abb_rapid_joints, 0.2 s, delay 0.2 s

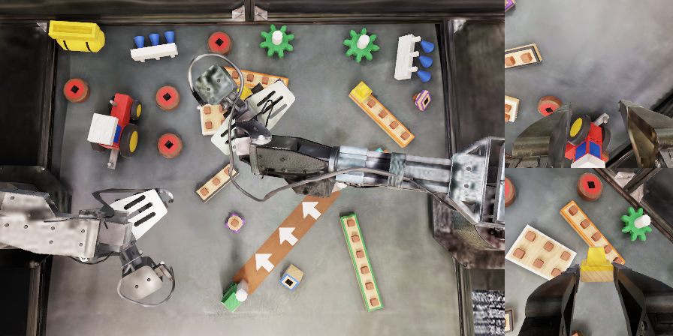R joints -10 24 -4 -41 63 56, 214 2 125, 60 10 -80, 55 -77 33, 30. L joints -6 -12 32 7 72 49, 2 200 133, 10 3 -99, -52 85 -3, 51. Camera -6 -8 861, 12 1 -99, 0 -100 -1
T_ROB_R: MoveAbsJ [-10.0,23.6,-4.3,-40.6,62.6,56.2], vmax, fine, tool0;
T_ROB_R: g_MoveTo 30.5;
T_ROB_L: MoveAbsJ [-5.9,-12.0,32.0,6.6,72.1,49.2], vmax, fine, tool0;
T_ROB_L: g_MoveTo 50.8;

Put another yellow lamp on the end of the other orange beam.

T_ROB_R: MoveAbsJ [-5.1,23.0,-5.9,-48.5,60.8,58.2], vmax, fine, tool0;
T_ROB_R: g_MoveTo 0.0;
T_ROB_L: MoveAbsJ [-3.0,-12.4,33.2,3.1,72.5,41.5], vmax, fine, tool0;
T_ROB_L: g_MoveTo 51.4;
